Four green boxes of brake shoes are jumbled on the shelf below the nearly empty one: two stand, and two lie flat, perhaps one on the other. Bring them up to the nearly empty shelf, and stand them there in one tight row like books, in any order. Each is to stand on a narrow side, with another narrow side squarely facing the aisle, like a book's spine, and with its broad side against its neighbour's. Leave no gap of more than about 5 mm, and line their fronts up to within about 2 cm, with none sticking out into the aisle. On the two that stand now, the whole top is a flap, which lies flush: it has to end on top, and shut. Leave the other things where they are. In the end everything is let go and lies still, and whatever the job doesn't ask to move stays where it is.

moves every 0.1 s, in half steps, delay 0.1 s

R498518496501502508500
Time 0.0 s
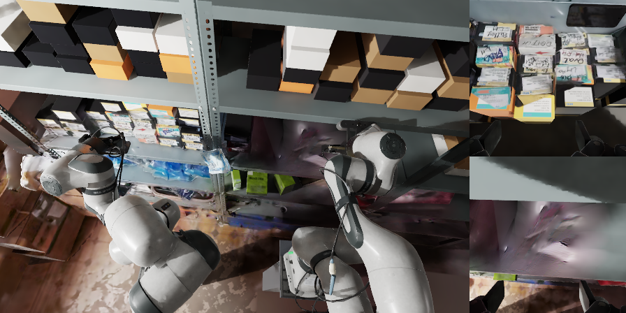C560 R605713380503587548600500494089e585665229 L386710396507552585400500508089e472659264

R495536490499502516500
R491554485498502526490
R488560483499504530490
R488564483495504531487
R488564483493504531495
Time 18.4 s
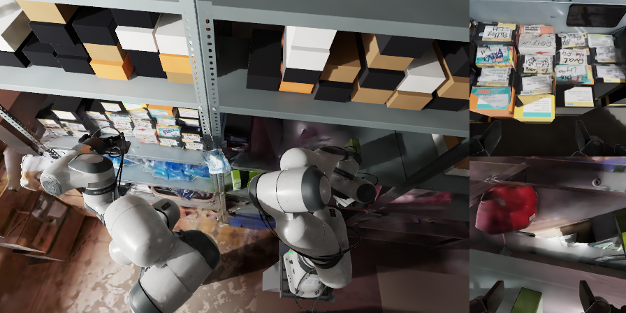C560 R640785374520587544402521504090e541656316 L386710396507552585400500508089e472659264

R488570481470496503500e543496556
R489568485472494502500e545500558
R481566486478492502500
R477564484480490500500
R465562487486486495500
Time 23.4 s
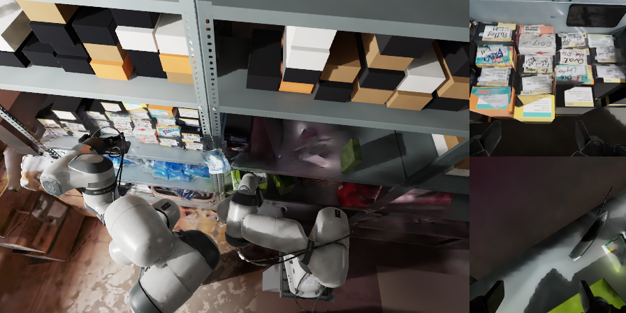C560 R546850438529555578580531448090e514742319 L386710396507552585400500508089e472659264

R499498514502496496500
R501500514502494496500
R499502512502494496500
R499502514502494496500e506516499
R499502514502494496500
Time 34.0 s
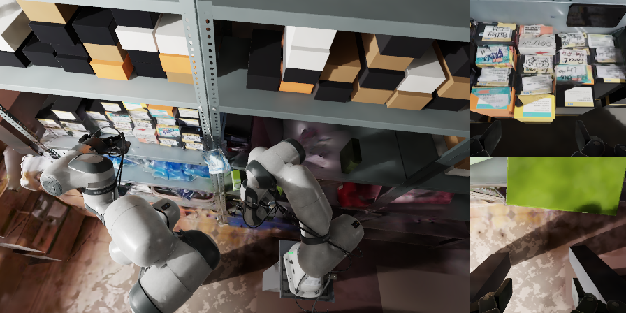C560 R530863357508599488599491487074e541691352 L386710396507552585400500508089e472659264

R507506439485492489500e515506513
R509504443487492489500e515504513
R518502448491490487500e517504513
R524500456495488484500e519504514
R527500468499486484500e519504514
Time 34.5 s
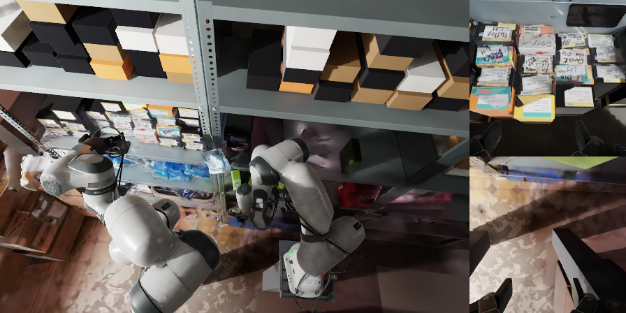C560 R535863342521596480598478498074e545691355 L386710396507552585400500508089e472659264

R528500479503486486500e519504514
R531500491507486485500e519504514
R532500503511484487500e521504514
R528500518515484489500e521504514
R523502532519486492500e521504514
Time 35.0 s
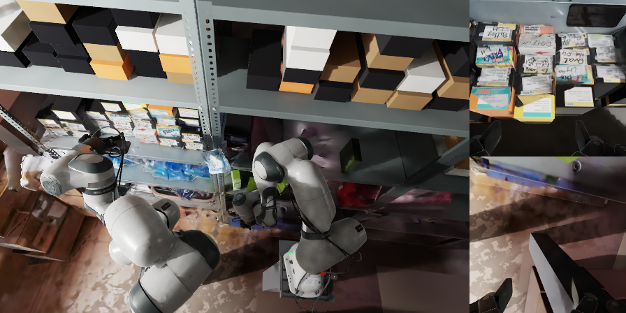C560 R543863340535593490593466510074e549692358 L386710396507552585400500508089e472659264

R518504543524486494500e521506514
R511504555528486498500e521504512
R502502564532486501500e521504512
R492500573533486507500e521502512
R483498578533488511500e523504512
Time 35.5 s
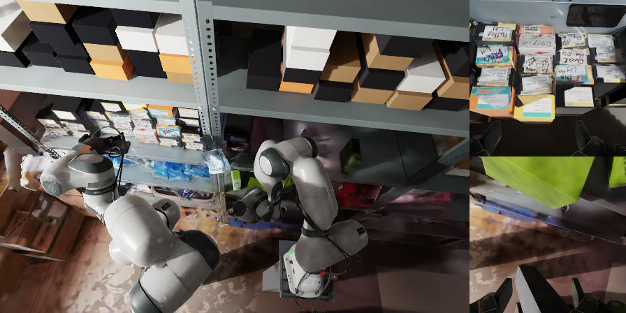C560 R545863355536592519591462514074e554692360 L386710396507552585400500508089e472659264

R475496580535490513500e523504512
R465492583535490515500e521504510
R457488578534490519500e517504509
R451482579532492521500e519502508
R448478575530492523500e521502508
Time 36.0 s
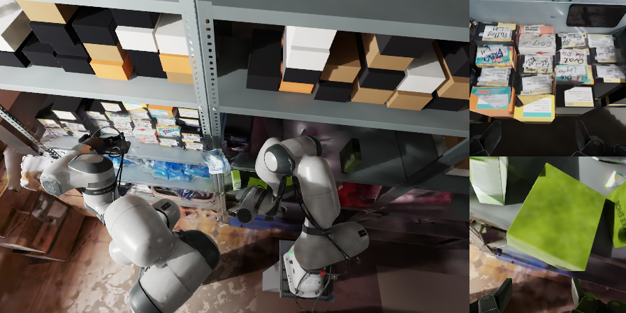C560 R536860376519585549595472512074e558693362 L386710396507552585400500508089e472659264

R446476571528494524500e519502508
R447476565526494524500e515504507
R449476557524494524500e513504507
R450474549520494522500e512504505
R457476542516496521500e512502505
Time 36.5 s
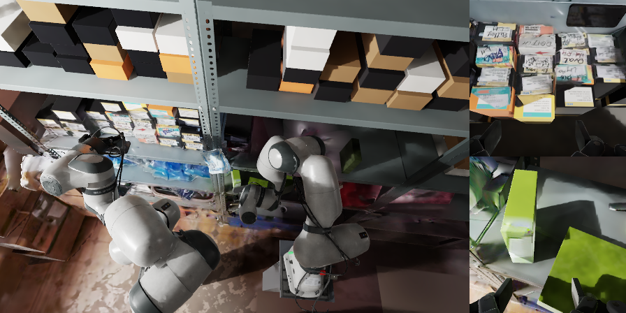C560 R521852392497573568599491513074e562693364 L386710396507552585400500508089e472659264

R461476536514498517500e512502505
R470480527511498513500e508502503
R477486518509498509500e506502503
R487492511505498506500e504502502
R495496506e504502502
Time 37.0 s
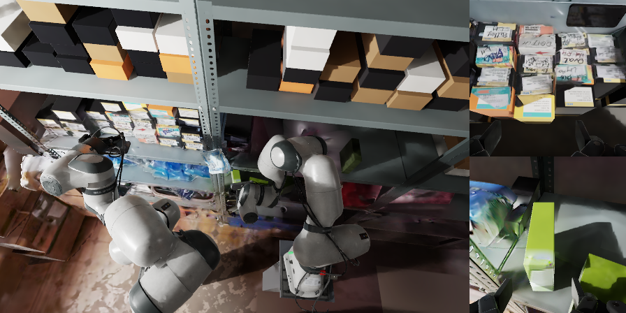C560 R516848397490567573599499515074e563693364 L386710396507552585400500508089e472659264

R498498504
hold
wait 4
R497512508504500502493
R493524515506502501493
R494536519506502501491e524558524
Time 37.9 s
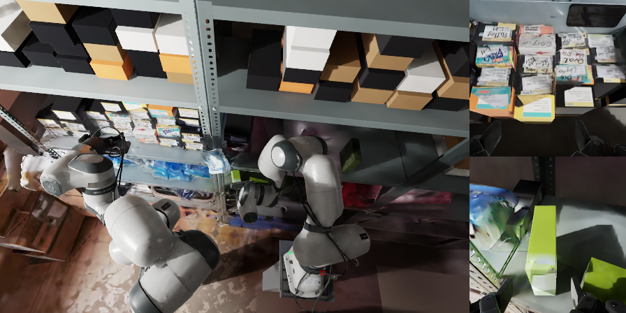C560 R515850399490566575599499515067e564695365 L386710396507552585400500508089e472659264

R492534519506500501500e530558523
R496528526
R498524528
R488518525
R492518519e515526507
